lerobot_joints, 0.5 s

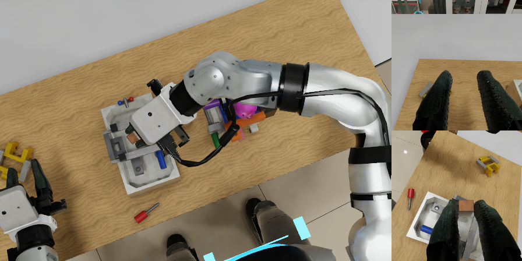R joints -99 -38 83 15 64 13 47, 295 90 218, -4 77 -63, 93 26 26, 15. L joints 6 63 41 -35 -83 58 20, 312 271 204, 95 -2 -31, -2 -100 0, 25. Camera 85 78 951, 24 -10 -97, -38 -92 0
{"right_j1.pos": -98.6, "right_j2.pos": -38.1, "right_j3.pos": 82.6, "right_j4.pos": 14.9, "right_j5.pos": 64.3, "right_j6.pos": 13.5, "right_j7.pos": 46.7, "right_grip.pos": 21, "left_j1.pos": 6.2, "left_j2.pos": 63.1, "left_j3.pos": 41.4, "left_j4.pos": -34.9, "left_j5.pos": -82.7, "left_j6.pos": 57.7, "left_j7.pos": 19.6, "left_grip.pos": 34}

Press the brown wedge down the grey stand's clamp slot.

{"right_j1.pos": -94.9, "right_j2.pos": -30.2, "right_j3.pos": 78.9, "right_j4.pos": 23.7, "right_j5.pos": 78.3, "right_j6.pos": 26.5, "right_j7.pos": 37.3, "right_grip.pos": 0, "left_j1.pos": 6.2, "left_j2.pos": 63.1, "left_j3.pos": 41.4, "left_j4.pos": -34.9, "left_j5.pos": -82.7, "left_j6.pos": 57.7, "left_j7.pos": 19.6, "left_grip.pos": 34}
